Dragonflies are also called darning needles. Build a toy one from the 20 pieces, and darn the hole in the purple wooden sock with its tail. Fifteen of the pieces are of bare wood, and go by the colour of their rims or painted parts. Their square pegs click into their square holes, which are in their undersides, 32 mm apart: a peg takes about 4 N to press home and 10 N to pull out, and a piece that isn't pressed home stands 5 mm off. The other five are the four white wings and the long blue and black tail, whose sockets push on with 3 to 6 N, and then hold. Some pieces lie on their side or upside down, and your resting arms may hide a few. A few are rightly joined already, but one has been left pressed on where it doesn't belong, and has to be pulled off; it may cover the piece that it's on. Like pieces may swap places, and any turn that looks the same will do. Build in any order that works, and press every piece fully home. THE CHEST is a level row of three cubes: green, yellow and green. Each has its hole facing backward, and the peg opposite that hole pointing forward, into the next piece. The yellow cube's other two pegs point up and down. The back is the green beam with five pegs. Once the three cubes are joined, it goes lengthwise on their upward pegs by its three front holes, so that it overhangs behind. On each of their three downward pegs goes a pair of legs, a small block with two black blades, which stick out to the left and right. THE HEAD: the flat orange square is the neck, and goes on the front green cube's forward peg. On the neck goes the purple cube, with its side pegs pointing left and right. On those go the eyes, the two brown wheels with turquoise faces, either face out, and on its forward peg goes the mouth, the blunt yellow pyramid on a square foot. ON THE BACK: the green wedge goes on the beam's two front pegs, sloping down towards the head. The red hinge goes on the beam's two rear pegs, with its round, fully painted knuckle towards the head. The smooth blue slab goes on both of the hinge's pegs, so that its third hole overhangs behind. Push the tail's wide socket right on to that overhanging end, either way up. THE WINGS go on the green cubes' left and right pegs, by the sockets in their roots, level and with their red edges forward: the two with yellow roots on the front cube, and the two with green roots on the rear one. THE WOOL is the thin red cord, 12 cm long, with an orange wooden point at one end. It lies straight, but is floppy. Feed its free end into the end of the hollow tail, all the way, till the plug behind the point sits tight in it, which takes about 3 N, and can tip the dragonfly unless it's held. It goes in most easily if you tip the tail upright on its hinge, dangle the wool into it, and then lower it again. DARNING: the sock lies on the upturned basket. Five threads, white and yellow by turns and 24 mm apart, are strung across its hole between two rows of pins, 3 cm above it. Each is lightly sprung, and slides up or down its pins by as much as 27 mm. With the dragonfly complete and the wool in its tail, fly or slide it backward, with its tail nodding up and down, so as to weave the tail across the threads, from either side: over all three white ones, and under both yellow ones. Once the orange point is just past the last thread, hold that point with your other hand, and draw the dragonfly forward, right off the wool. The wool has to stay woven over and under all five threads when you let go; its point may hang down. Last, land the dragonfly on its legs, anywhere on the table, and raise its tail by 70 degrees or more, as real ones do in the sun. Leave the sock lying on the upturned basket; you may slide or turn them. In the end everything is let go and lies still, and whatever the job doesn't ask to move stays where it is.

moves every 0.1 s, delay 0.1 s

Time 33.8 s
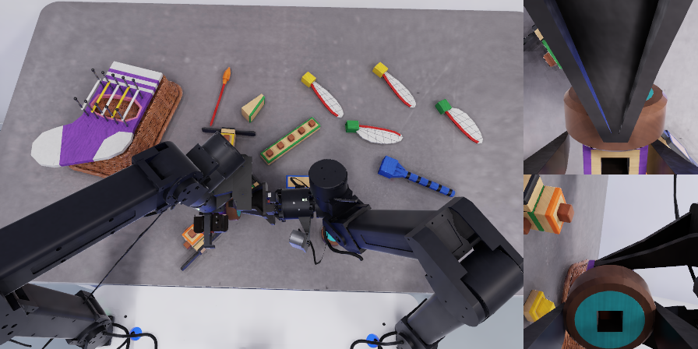C567 R488679309401516499484403484051 L483681308515598514504513401044

L496501498
L495501498
L495501498
L494495498
L493489497
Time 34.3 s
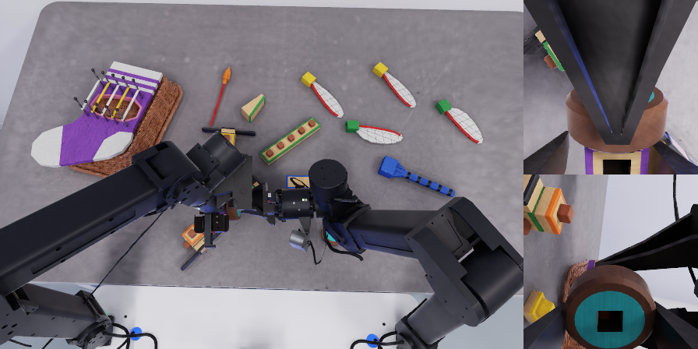C567 R488679309401516499484403484051 L483681308516598514504513401044

L491482495
L490479494
L490480494
L490484494
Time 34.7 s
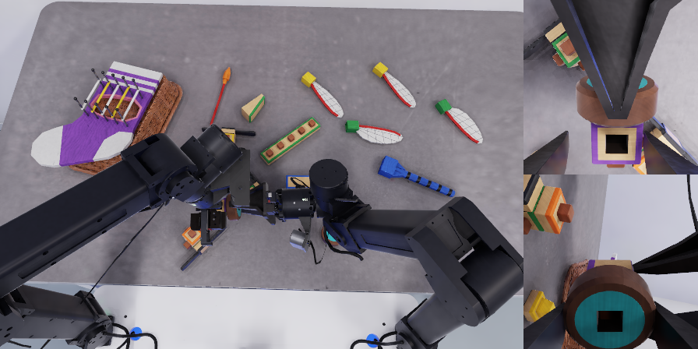C567 R488679309401516499484403484051 L482672308516598514504514401044

L485490501497496504500
L482494509496492505500
R501499504497503500490 L474498521494486506514
R502497508493505500490 L468500527492482508513
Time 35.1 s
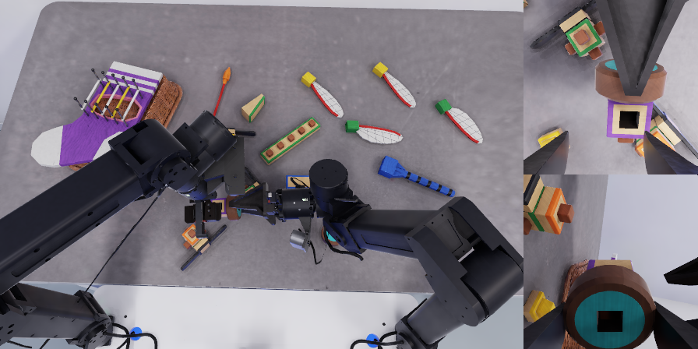C567 R488679309401516499484402485051 L478669312513598513512511401050

R505495515487510501490 L463519532490478508507
R507492521482513502490 L461537533489477509500
R509490526477517503490 L467544526491481507500
R511488528474519504490 L475542520493485505500
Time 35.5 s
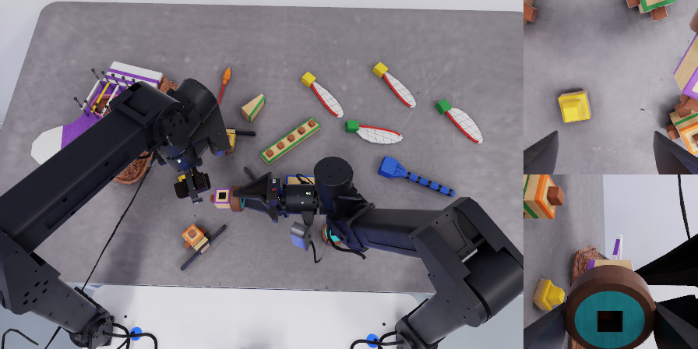C567 R491677316402515512486402512051 L465682327502600503541502409057

R513487529473520506490 L482533513495490504500
R514487529473520508490 L485528510496492504500
R515487528473519510490 L489518506497495503500
R516486528474519511490 L490513503497496503500
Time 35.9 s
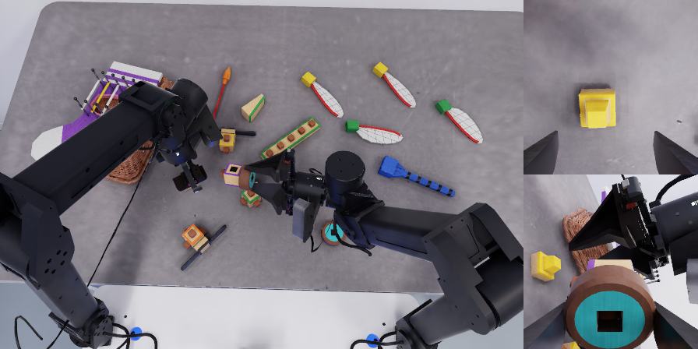C567 R497673325406513530502411545051 L462691332500600500548500412057

R517485527474519512490 L492507499498498503500
R518485527475519514490 L493504497498499503500
R519485526475519515490 L494502496498499503500
R520484525476519517490 L494502496498499503500
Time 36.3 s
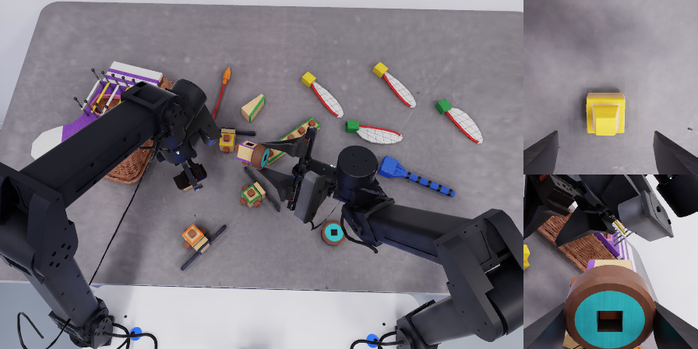C567 R503670333412511546525429565051 L462692332500600500549500413057

R521483524477518518490 L494501496498499503500
R522483524478518519490 L494501496498500503500
R523482522479518521490 L494502496498500503500
R523482522479517522490 L494502496498500503500
